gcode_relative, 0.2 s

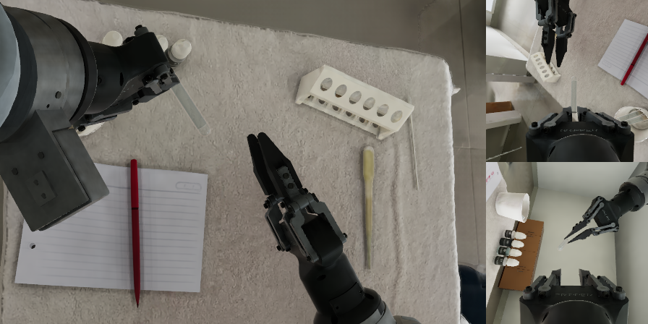R 403 -203 176, 79 61 6, -14 9 99, 29. L 444 -113 174, 28 -62 -73, -46 58 -67, 10. Camera 281 24 700, 18 -37 -91, 9 -92 39

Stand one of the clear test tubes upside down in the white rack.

T1 G91 G1 X0.0 Y0.0 Z0.0 A0.0 B0.0 C0.0 S28.1
T2 G91 G1 X-0.2 Y-4.0 Z1.3 A-1.7 B2.4 C3.1 S3.5
